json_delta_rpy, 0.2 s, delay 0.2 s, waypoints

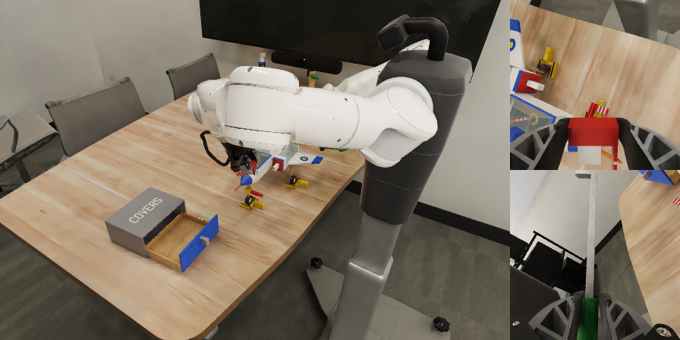R 220 -122 189, -25 93 -29, 60 -9 -80, 14. L 352 131 210, -18 -43 -89, -34 87 -35, 38. Camera -65 823 744, 42 -71 -56, -86 -51 0

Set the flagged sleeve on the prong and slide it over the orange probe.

{"right": {"position": {"x": 0.0, "y": -0.1, "z": -0.9}, "rotation": {"roll": 0.1, "pitch": -0.1, "yaw": -0.1}, "grip": 0.00}, "left": {"position": {"x": -31.1, "y": -35.8, "z": 20.0}, "rotation": {"roll": -4.7, "pitch": 3.8, "yaw": 0.2}, "grip": 0.00}}
